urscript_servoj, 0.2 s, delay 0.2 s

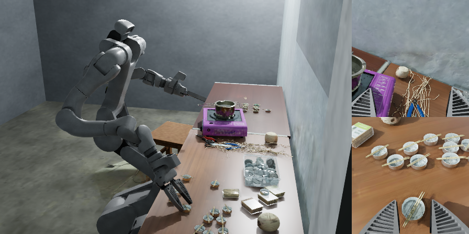R joints -112 -26 30 -132 63 -52 -33, 242 -479 26, 61 -25 -75, -38 -93 0, 52. L joints 141 -18 -9 -168 -17 31 -11, 220 258 245, 94 0 -34, 12 -94 32, 119. Base. Camera 456 -1729 866, -19 92 -34, 98 20 0
servoj([-1.9469, -0.4591, 0.5162, -2.2974, 1.0952, -0.9068, -0.5807]) # right
rq_move(145) # right
servoj([2.4571, -0.3128, -0.1524, -2.9352, -0.3014, 0.5402, -0.1895]) # left
rq_move(3) # left
set_base([0.000, 0.000, 0.0000])

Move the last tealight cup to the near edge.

servoj([-1.9459, -0.4594, 0.4994, -2.2796, 1.0712, -0.8809, -0.5648]) # right
rq_move(193) # right
set_base([0.000, 0.000, 0.0007])
